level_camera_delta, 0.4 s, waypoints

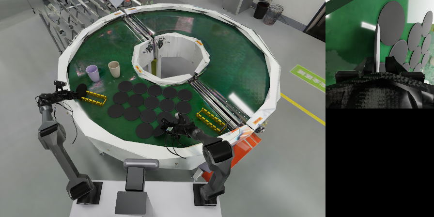R 38 935 486, -59 72 38, -61 -70 38, 17. L -548 902 725, 30 59 75, -95 11 30, 25. Camera 1011, 2 83 56, 100 -3 0

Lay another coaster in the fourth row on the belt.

R500503499500499500503 L498502500500499501499
